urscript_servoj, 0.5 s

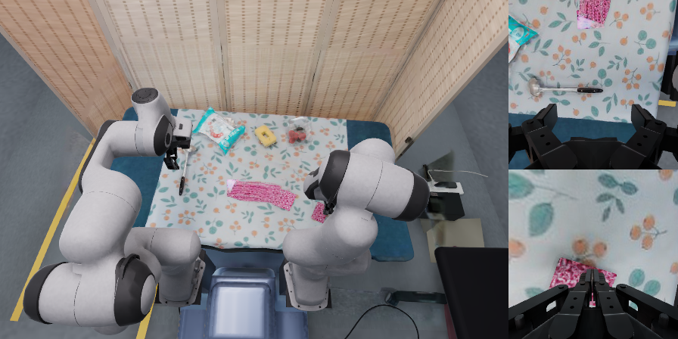R joints -10 0 -11 -169 -10 154 36, 239 -345 36, -26 2 -97, -97 4 26, 1. L joints -1 -42 1 -154 -1 114 45, 330 249 315, 2 -2 -100, -100 -1 -2, 85. Camera -179 -42 1205, 46 1 -89, 3 -100 0
servoj([-0.1700, -0.0028, -0.1928, -2.9536, -0.1756, 2.6926, 0.6368]) # right
rq_move(251) # right
servoj([-0.0088, -0.7299, 0.0088, -2.6925, -0.0177, 1.9818, 0.7842]) # left
rq_move(0) # left

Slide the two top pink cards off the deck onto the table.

servoj([-0.0323, -0.0492, -0.0651, -2.9341, -0.0373, 2.6164, 0.7481]) # right
rq_move(255) # right
